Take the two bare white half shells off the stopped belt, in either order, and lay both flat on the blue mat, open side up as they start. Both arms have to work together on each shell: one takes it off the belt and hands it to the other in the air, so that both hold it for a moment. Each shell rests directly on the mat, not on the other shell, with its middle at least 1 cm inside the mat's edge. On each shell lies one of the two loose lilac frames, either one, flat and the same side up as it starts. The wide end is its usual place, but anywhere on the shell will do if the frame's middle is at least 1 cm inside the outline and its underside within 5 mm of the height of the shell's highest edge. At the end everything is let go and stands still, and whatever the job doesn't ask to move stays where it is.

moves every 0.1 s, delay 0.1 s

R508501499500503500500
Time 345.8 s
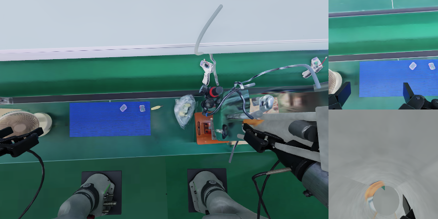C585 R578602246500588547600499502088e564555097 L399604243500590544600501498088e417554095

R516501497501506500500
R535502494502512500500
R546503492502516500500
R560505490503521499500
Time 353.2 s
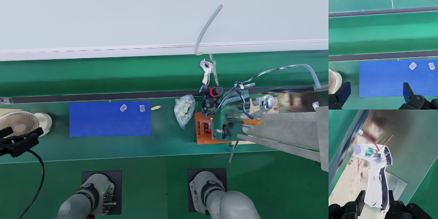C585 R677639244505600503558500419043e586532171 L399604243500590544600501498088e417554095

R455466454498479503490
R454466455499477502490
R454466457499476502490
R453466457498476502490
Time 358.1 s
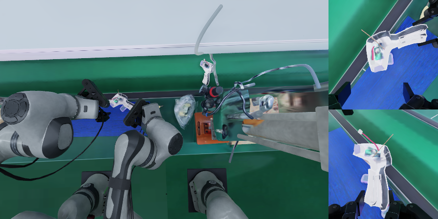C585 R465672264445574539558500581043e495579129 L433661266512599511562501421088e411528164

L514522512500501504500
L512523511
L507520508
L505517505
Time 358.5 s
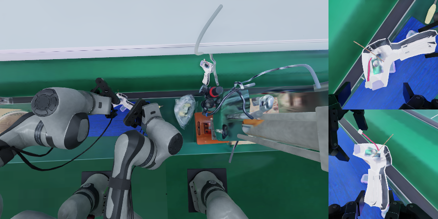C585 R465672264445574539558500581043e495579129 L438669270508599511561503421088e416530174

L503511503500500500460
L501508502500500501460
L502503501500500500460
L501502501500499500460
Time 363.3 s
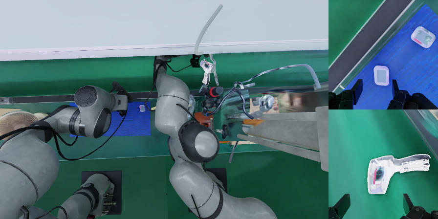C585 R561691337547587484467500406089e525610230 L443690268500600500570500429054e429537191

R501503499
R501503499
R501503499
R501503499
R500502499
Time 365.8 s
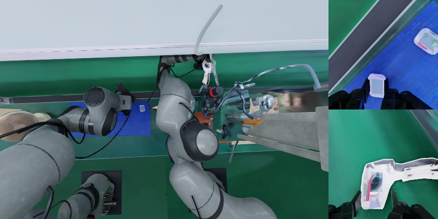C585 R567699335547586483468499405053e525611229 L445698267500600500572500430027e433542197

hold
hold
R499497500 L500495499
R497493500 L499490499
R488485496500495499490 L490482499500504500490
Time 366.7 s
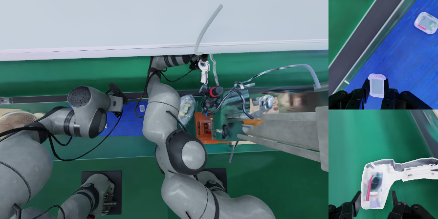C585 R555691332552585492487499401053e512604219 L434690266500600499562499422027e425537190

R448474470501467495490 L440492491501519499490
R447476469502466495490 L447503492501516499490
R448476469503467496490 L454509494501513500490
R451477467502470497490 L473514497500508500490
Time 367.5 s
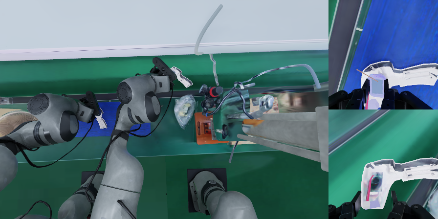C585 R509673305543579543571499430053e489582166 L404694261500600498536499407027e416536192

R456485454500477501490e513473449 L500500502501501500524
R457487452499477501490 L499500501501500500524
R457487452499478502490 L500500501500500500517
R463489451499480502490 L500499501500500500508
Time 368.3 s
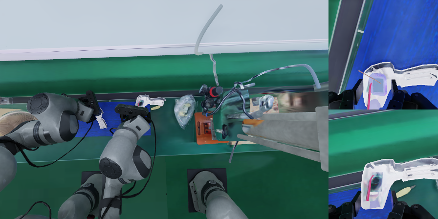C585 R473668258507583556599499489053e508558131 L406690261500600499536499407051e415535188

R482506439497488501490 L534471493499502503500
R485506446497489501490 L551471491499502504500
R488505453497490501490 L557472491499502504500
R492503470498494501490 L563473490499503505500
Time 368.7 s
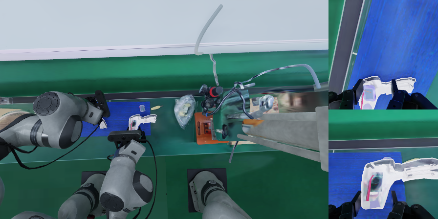C585 R466672236498585553600500504053e517553122 L422680259496600498532500405051e416531178

R495501481499496501490e509499491 L563473490498503505500
R499499495 L562473492498502505537
L562474492499502504537
R502498503 L560479490499503504534
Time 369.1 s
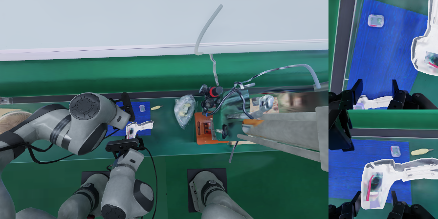C585 R464673229494586551599501510053e521552120 L449669255490599497528500404058e419529171

R501498503 L557483487499503504525
R501499502 L554492485499502504516
L552498484500502503507
L544502485500503502500
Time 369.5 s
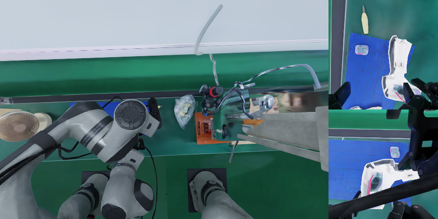C585 R464672229494586551600501510053e521552120 L474663249484599496523500403088e424530171

L537501486500503502500
L523501491
L516501495
L505500499
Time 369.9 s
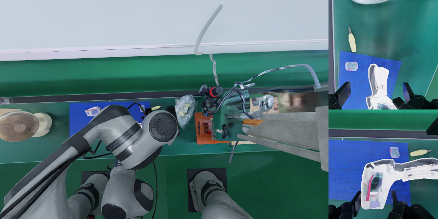C585 R464672229494586551600501510053e521552120 L487663243482598497520500402088e429531173

hold
hold
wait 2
L499504500500501501500
L498507501
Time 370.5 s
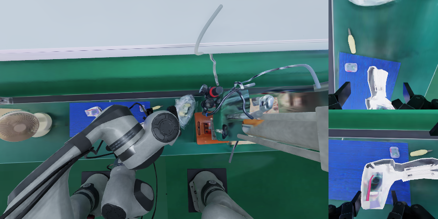C585 R464672229494586551600501510053e521552120 L488664243482598497520501402088e430532174

L497515501
L496519501500501500500
L495520501
L496518501
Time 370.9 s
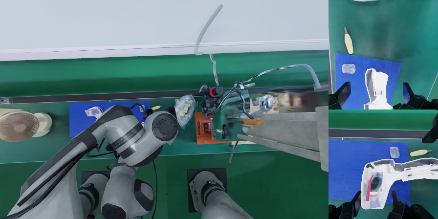C585 R464672229494586551600501510053e521552120 L486670242481598497519500402088e432533177

L497512502500500500460
L498508501500500501460
L500502501500500500460
L500501501500500500460
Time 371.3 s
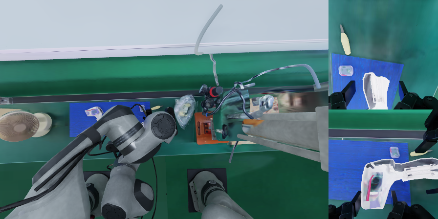C585 R464672229494586551600501510053e521552120 L486674243480598497519500402066e433534179

L500500501500500500460
L500500501500500500460
L500500501500501500460
L500501500500501500460
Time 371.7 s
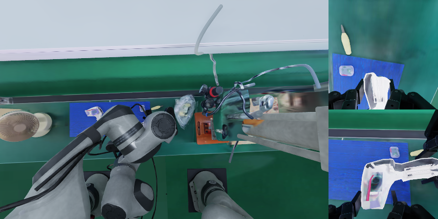C585 R464672229494586551600501510053e521552120 L486674243480598497519500402043e433534179

L500501500500500500460
R500499500500500500536 L500501500500500500460
R500499500500500500536
R500498499500500500536
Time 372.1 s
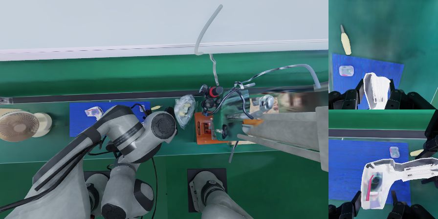C585 R464672229494586551600501510060e521552119 L486674243480598496518500402043e433534179

R500499498500500499528
R501494493500500499520
R501489489500501500512
R507482480498502500500 L499500502500499500490
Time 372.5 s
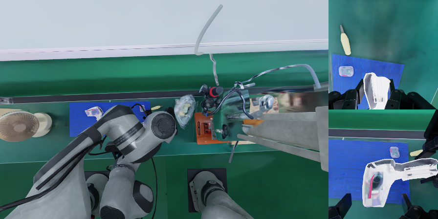C585 R464671228495586551600500510087e523552117 L486674243480598497518500402043e434534179

R514479475496502499500 L498501504500497500490
R523474470492504499500 L489505512500490500490
R530472468490507499500 L481510519500484500490
R539470467487508499500 L466516527500476499490
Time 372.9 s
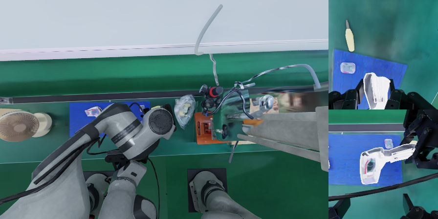C585 R470662217497590544600501505089e538551108 L482675246481598495529501404043e433534181

R542470465485509499500 L457520528500470498490
R544471464484509500500 L448523525500468498490
R543471467484509500500 L445525521500467499490
R538475470486508501500 L454527516500472499490
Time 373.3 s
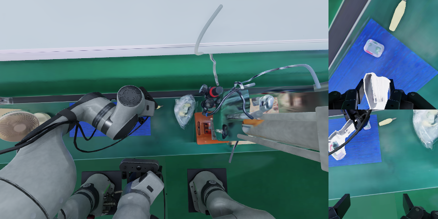C585 R486649203502597523600500492089e559553099 L462684257486598488568500427043e432537189

R534478474488507501500 L462528514500477499490
R524485483492504500500 L478526510501485500490
R517490489495503500500 L486522507500492500490
R508497496 L497514504500496500490
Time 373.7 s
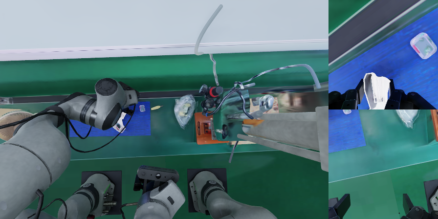C585 R498641193501600508599500484089e571559094 L448695262491598485586500450043e430541197

R505500499 L498508502
R502501500 L500502501500500500528
R502501501 L501500500500500500528
R502501501e494503497 L501498500500500500528
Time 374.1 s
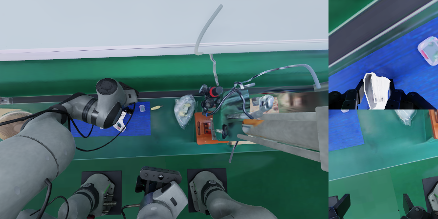C585 R499640192501600507599500483089e572560093 L447698263491598484588500452050e431543199

Re494504496 L500497500500500500521
L503490500500498499512
L505483500501496499500
L515477501503488499483
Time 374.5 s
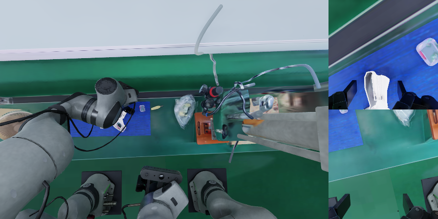C585 R499641192501600507598500483089e571561093 L448695264492599485588500453071e431542198

L523475501504481498483
L534484502506474498486
L538492503507469498500
L537504504507471500500
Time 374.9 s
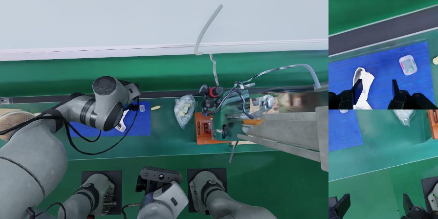C585 R499641192501600507598500483089e571561092 L458687265498600491599500484054e431539193

Re494504497 L532508504506474500500
Re494505496 L520509505505482501500
L513506503503489500500
L505502501501495500500
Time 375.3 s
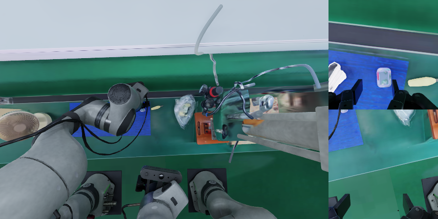C585 R499641192501600507598500483089e570562092 L470689267500600499599500517054e436540193

hold
hold
hold
hold
L501504500500500501493
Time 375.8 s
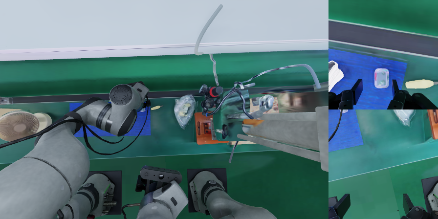C585 R499641192501600507598500483089e570562092 L471690267500600500598500520054e437541193

L502506500500500501493
L503511501500500500495
L503514501
L503515500
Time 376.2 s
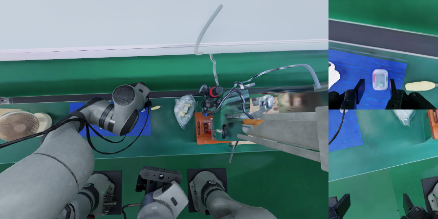C585 R499641192501600507598500483089e570562091 L472693267500600499598501519047e438542194

L503514500
L502509501501500500460
L500506501501500500460
L500502500500500500460
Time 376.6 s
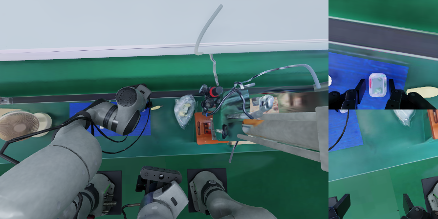C585 R499641192501600507598500483089e570562091 L472698267500600500598500519039e441545197

L501500500500500500465
L501500500500500500473
L500500500500500500473
L500500500500500500473
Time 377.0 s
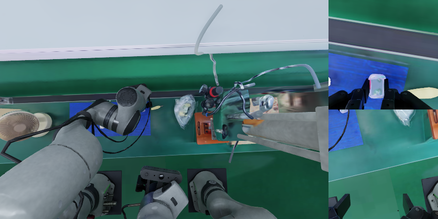C585 R499641192501600507598500483089e570562091 L472698267500600500598500519027e440544196

hold
L500495499
L499490499
L491482494500506500490
L483479489500511500490
L468480479500520500490
L459483472500527500490
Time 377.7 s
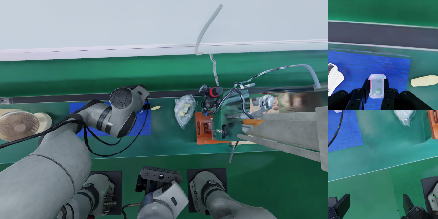C585 R499641192501600507598500483089e570562091 L468692264500600500600500506027e435540192

L452488467500531500490
L450492466500533499490
L455502469500529499490
L461508474501524499490
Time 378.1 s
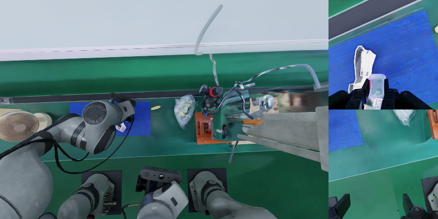C585 R499641192501600507598500483089e570562091 L446688250500600499590500457027e424533183

L474514483501515500490
L483515488500509500490
L493511496500505500490
L498508499
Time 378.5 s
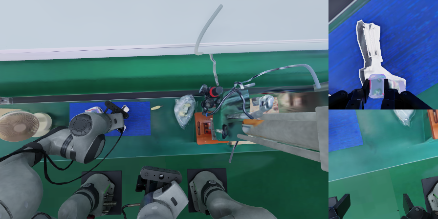C585 R499641192501600507598500483089e570562091 L438693244500600500582500443027e421532182

L501502500500500500524
L500500499500500500524
L500499500500500500524
L500498500500500500516
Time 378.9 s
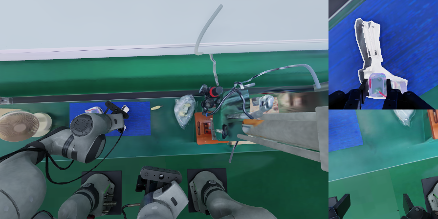C585 R499641192501600507598500483089e570562091 L438694244500600500582500442039e422533183

L499490500500499500507
L499483500
L496469499500494500500
L493462498500489500500
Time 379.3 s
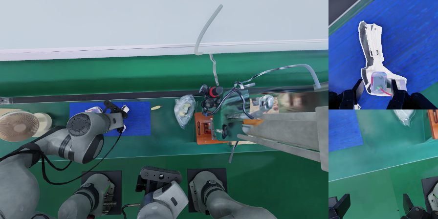C585 R499641192501600507598500483089e570562091 L438688245500600500584500446051e419531176

L490459498500487500500
L490462499500487500500
L493475499500490501500
L495483499499493501500
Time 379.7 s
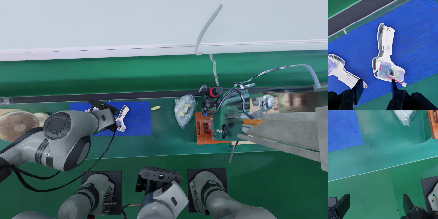C585 R499641192501600507598500483089e570562091 L434673245500600500592500460051e412528163

L498494499499497500500
L499497500
hold
hold
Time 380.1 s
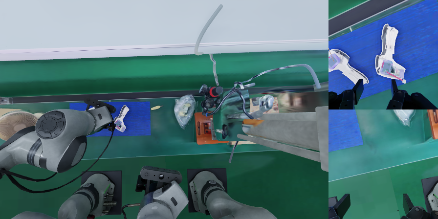C585 R499641192501600507598500483089e570562091 L434671245500600500593500464051e411528159

hold
hold
hold
hold
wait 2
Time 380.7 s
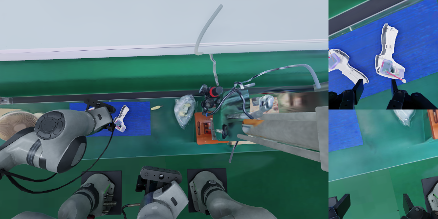C585 R499641192501600507598500483089e570562091 L433670245500600500593500464051e411527159

hold
hold
hold
hold
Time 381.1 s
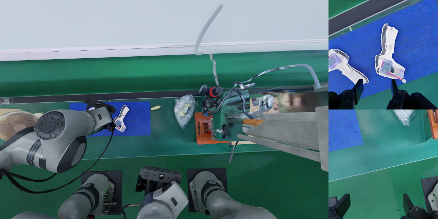C585 R499641192501600507598500483089e570562091 L434670245500600500593500464051e411527159

hold
hold
hold
hold
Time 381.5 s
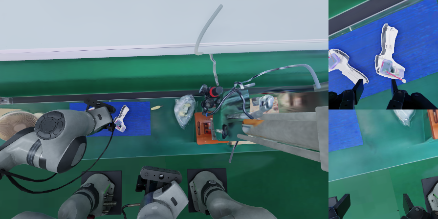C585 R499641192501600507598500483089e570562091 L434670245500600500593500464051e411527159

done
